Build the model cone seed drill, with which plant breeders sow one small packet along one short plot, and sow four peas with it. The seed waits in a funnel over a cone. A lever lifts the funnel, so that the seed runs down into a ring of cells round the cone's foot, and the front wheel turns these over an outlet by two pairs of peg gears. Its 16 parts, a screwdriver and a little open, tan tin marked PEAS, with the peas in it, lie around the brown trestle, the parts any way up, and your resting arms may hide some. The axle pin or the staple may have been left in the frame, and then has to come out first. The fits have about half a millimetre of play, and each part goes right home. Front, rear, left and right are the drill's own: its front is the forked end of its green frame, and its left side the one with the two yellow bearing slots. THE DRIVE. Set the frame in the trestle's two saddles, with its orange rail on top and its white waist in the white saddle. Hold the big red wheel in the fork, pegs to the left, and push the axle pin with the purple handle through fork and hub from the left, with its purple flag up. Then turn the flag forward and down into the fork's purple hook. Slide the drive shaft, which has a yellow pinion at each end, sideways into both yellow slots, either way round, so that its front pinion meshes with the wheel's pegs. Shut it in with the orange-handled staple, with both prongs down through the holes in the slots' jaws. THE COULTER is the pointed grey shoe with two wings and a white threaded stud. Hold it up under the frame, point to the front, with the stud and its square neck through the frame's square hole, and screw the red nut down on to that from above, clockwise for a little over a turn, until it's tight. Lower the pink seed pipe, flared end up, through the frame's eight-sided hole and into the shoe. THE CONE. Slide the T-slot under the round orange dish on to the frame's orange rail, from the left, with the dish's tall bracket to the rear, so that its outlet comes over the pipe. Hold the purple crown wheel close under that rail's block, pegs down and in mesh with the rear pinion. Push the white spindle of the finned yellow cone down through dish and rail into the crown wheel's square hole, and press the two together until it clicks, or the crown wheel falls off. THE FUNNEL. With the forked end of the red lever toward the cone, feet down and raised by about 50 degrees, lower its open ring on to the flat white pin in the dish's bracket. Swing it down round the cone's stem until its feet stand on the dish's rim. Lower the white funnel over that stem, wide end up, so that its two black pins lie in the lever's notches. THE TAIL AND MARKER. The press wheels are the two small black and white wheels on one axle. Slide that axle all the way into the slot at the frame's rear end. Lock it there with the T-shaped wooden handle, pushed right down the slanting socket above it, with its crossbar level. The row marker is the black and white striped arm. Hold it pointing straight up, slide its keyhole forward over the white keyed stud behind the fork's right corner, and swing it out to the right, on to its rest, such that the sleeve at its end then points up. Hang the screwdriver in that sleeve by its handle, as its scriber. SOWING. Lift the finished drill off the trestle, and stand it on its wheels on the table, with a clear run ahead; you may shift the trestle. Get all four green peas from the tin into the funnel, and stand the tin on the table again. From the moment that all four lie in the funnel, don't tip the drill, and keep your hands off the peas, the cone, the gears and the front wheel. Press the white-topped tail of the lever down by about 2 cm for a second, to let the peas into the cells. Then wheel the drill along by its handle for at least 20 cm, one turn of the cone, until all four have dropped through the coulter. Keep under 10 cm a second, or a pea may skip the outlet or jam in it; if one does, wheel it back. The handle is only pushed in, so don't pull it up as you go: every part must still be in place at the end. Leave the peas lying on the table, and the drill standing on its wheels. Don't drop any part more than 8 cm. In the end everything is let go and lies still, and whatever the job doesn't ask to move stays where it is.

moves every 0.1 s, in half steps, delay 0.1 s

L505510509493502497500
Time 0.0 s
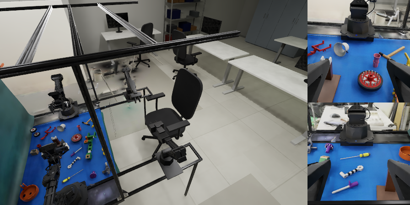C539 R297721482542504409409497458067 L330717406458510590590496543066

L509520518486506493500
L513524524480508491500
L513518528482508491500
L512516541476508489500
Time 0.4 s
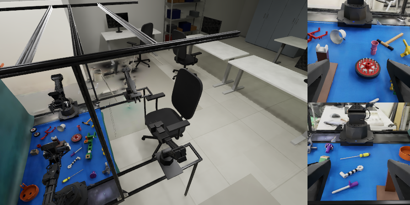C539 R297721482542504409409497458067 L331723408461521590591496541066

L511518552469510486500
L511520556465510486494
L513522557466510484494
L516526554465510486494
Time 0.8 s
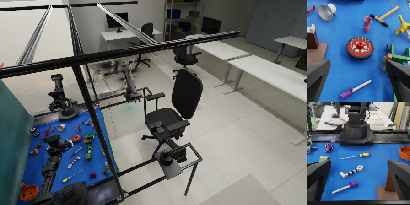C539 R297721482542504409409497458067 L333729416469542585593494537063

L519526553465510486500
L520528551464510487500
L523530549463510485500
L525530545464508487495
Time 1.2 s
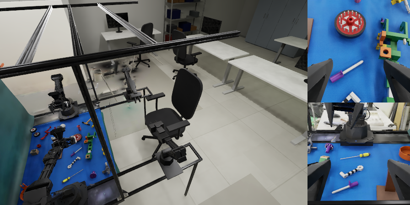C539 R297721482542504409409497458067 L337738425479565573594494533059

L526530543464508487495
L530532540463510489494
L529532538463508489500
L530534534463508489500
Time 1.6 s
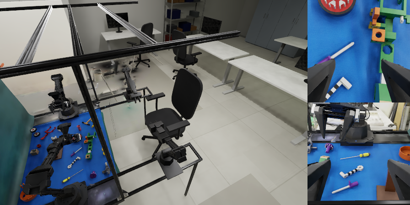C539 R297721482542504409409497458067 L341747431489583555595494529052

L533532533464508492500
L533532529464508492500
L535530525463508494500
L534532521463508494500
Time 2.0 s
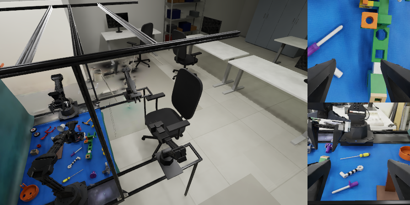C539 R297721482542504409409497458067 L348757436497596528596495526051

L538532518462508496500
L537532515462508496500
L538532513462508496500
L523512513478504499500
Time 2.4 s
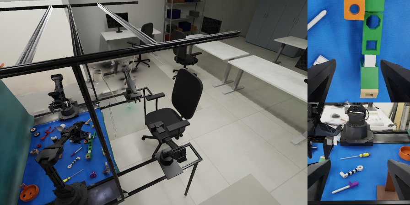C539 R297721482542504409409497458067 L354767438502600502598498522051

L519510516487502500500
L517508521491502500500
L517512521491504500500
L516506518494504499500
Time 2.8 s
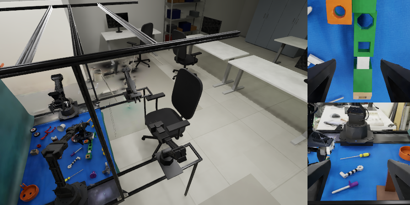C539 R297721482542504409409497458067 L357772439502600492598499521051

L509500513497502501500
L505498509
L501494507502500501500
L501494507
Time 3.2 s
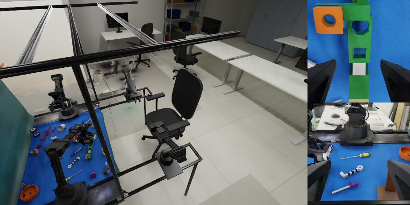C539 R297721482542504409409497458067 L358776440502599487598500520051

L501496507
L501496507
L500492504502500501500
L501490503
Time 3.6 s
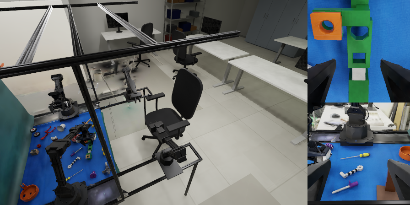C539 R297721482542504409409497458067 L358778441502599487598500520051

L501486503
L502482505
L502480505
L502480505
L499480506
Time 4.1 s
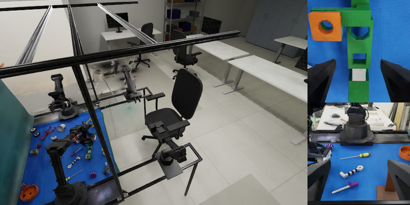C539 R297721482542504409409497458067 L358779440502599485598501520051

L499482506
L499484506
L500488504
L501492503
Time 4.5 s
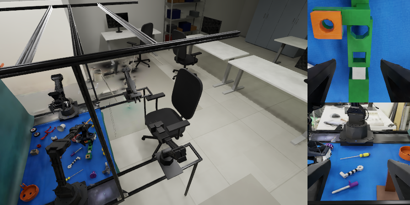C539 R297721482542504409409497458067 L358777441502599487598501520051

L499496502
hold
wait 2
L501504503503500499500
L502506505
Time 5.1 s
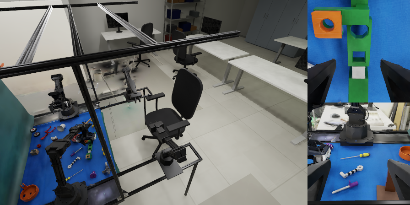C539 R297721482542504409409497458067 L358777441502599488598501520051

L501510507504500500500
L502512505
L503522504503500499500
L502530501
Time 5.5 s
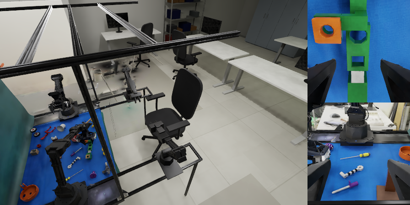C539 R297721482542504409409497458067 L358777443502600491598500520051

L503542493
L504550486
L503546484494500499500
L503544484494500499500
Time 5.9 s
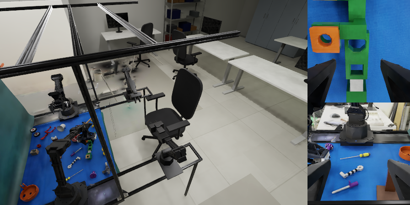C539 R297721482542504409409497458067 L358780444502600494598499520051

L504544482492500498500
L501540483492500498500
L501538483492500498500
L502538481492500498500
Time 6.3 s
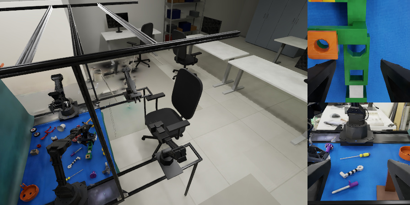C539 R297721482542504409409497458067 L358783444502600494598499520051

L502540481492500498500
L502540481491500500500
L503538479491500500500
L502532481492500498500
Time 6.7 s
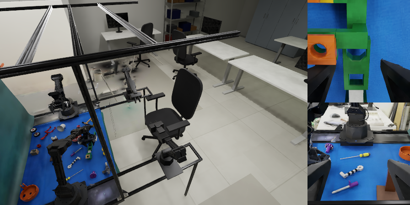C539 R297721482542504409409497458067 L359785443502600493598500520051

L501528483492500498500
L501526483492500498500
L501526483494500499500
L501524483494500499500
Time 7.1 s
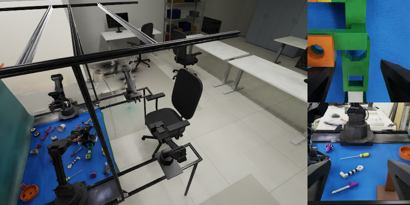C539 R297721482542504409409497458067 L359786443502600493598499520051

L501522485494500499500
L501516487494500499500
L500512491
L500506496
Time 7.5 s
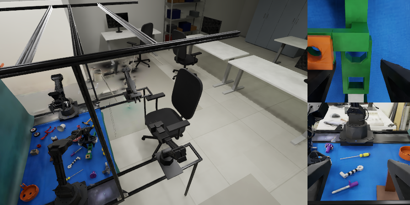C539 R297721482542504409409497458067 L359788442502600490598500520051

L500504496
hold
L498500499500500500460
L499498502500500500460
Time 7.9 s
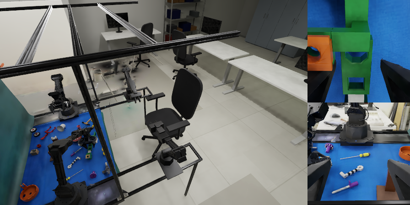C539 R297721482542504409409497458067 L359789441502599490598500520037

L499498502500500500463
L500498500500500500469
L499498502500500500469
L499498502500500500469
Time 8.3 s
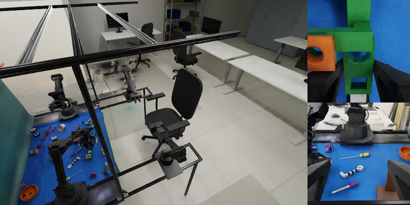C539 R297721482542504409409497458067 L359789441502599490598500520032

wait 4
L500486496498500499490
L500470491496500500490
L494454508503486499490
L488438530512470499490
L481432544518460500490
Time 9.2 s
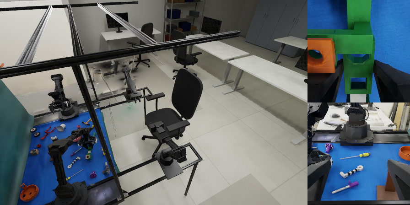C539 R297721482542504409409497458067 L359786440504599486596500526032

L477432549520456500490
L476436546520456500490
L479438545520456500490
L476438546518456500490
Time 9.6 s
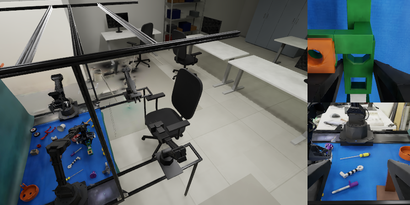C539 R297721482542504409409497458067 L356780445506600492588498548032

L474438545518456500490
L471440542518454500490
L470440539516454499490
L469440538516456499490
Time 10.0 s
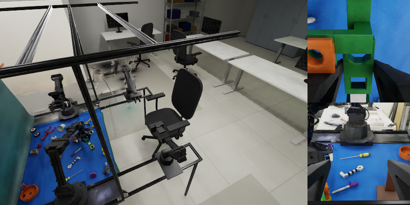C539 R297721482542504409409497458067 L352774450508600500569495573032

L467440537516456499490
L467442537516456499490
L465442537516456499490
L462444533514456498490
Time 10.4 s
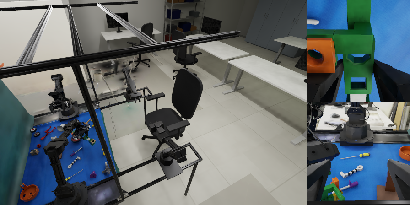C539 R297721482542504409409497458067 L347769455508599507547490588032

L461448530514456498490
L460452530512454497490
L460454530512456497490
L459458527511456496490
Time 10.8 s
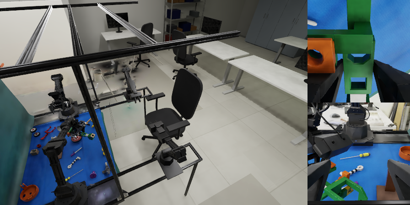C539 R297721482542504409409497458067 L342764458507599512524486596032

L457464526511456496490
L456468523508454497490
L455470521508456497490
L452470517508456497490
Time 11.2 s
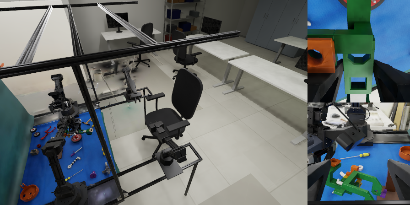C539 R297721482542504409409497458067 L336760461506598517496483599032

L450472516508456497490
L448474516508454497490
L448474516506456496490
L448476513505456498490
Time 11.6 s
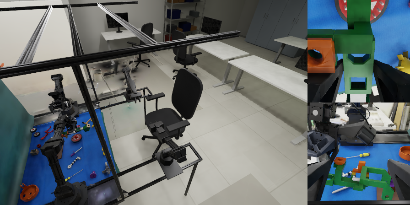C539 R297721482542504409409497458067 L328757463504598520466482592032

L448478511505456498490
L447480508505456498490
L446480506505456498490
L444482502504456497490
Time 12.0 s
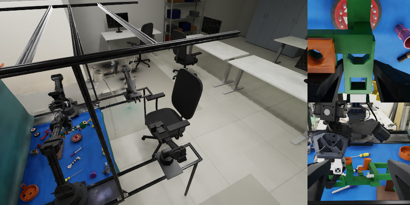C539 R297721482542504409409497458067 L321756464501598521441484579032

L443482500504456497490
L444484498504456497490
L444484496504456497490
L443488493503456499490
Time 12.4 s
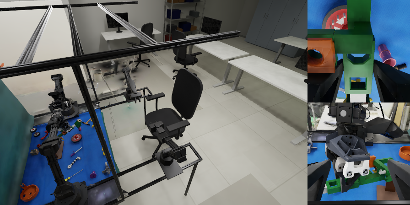C539 R297721482542504409409497458067 L312756463499598521422486561032

L443488491501456498490
L442490486501456498490
L443490484499456497490
L443492480499454497490
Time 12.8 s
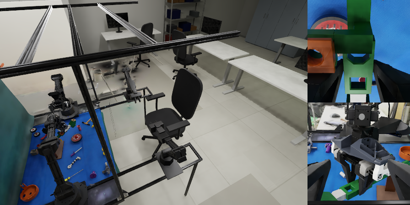C539 R297721482542504409409497458067 L304757461497598518408490538032

L442494477498454499490
L446494474496456498490
L446498470496456498490
L448498465495458497490
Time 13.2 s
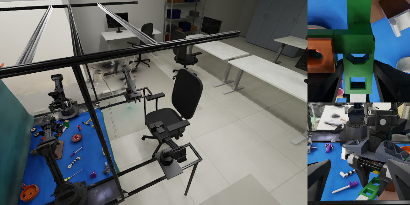C539 R297721482542504409409497458067 L297759457495599513401493515032

L448498460493456497490
L451498455491458496490
L456500453491460496490
L469496468495472497490
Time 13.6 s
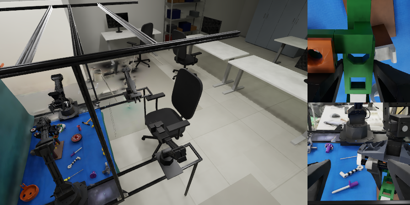C539 R297721482542504409409497458067 L290761449497600506401498489032

L474498475497476501490
L476498480499478502490
L478500481499480502490
L483502481497484501490
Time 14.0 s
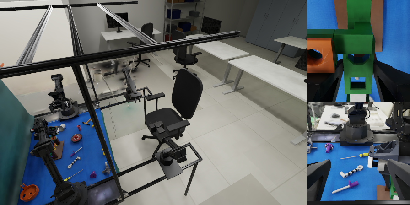C539 R297721482542504409409497458067 L286762445497600503403498475032

L490508484498490499490
L496512489
L499514493498498499490
L501512494
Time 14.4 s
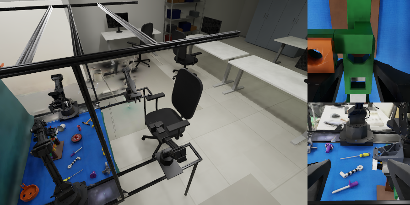C539 R297721482542504409409497458067 L284764443498600501404498471032

L502514492498498499490
L501510494
L500502496
L500500496
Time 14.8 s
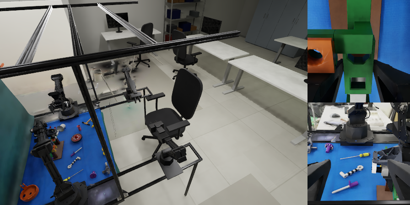C539 R297721482542504409409497458067 L284766443498600500404499471032

L499498497
L499496497
L499496497
L499496497
